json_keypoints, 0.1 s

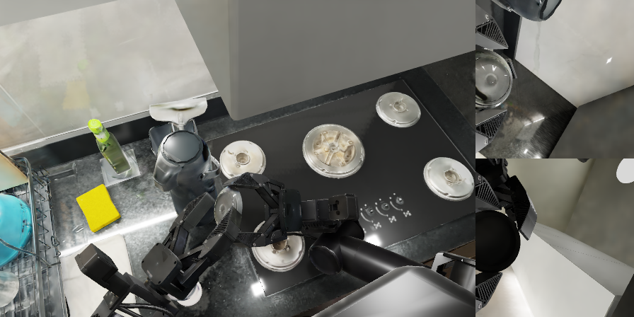R 337 0 314, 12 80 59, 91 -33 26, 78. L 345 2 322, 50 -86 13, -72 -33 61, 78. Camera 143 56 861, 44 -17 -88, -37 -93 0
{"right": {"points": [321.8, -96.0, 243.0, 292.1, 16.1, 301.0, 381.0, -16.4, 326.5]}, "left": {"points": [284.9, 105.3, 306.0, 309.5, -13.5, 351.4, 379.9, 18.4, 291.8]}}

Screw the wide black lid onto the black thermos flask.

{"right": {"points": [321.8, -96.0, 243.0, 283.5, 19.2, 298.6, 389.5, -19.5, 329.0]}, "left": {"points": [284.9, 105.1, 305.7, 324.1, -7.1, 338.8, 365.3, 11.5, 303.9]}}
